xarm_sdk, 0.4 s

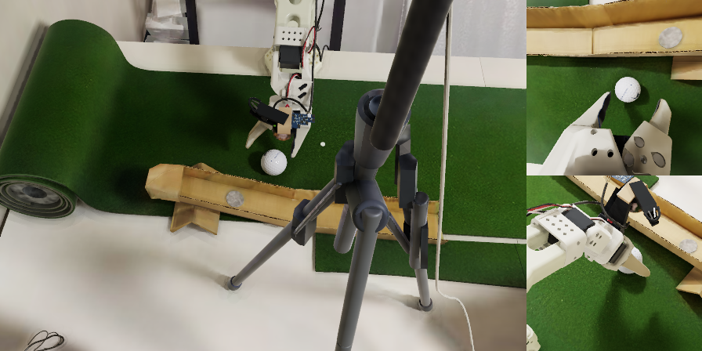R 220 -5 50, 43 2 -90, 4 -100 0, 65. Camera 698 13 752, -52 -5 -85, -10 100 0
arm.set_servo_cartesian([219.6, -4.8, 49.8, -179.8, -25.5, 2.3])
arm.set_gripper_position(488)

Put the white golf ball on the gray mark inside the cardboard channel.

arm.set_servo_cartesian([225.2, -4.6, 34.7, -179.7, -25.2, 2.2])
arm.set_gripper_position(493)
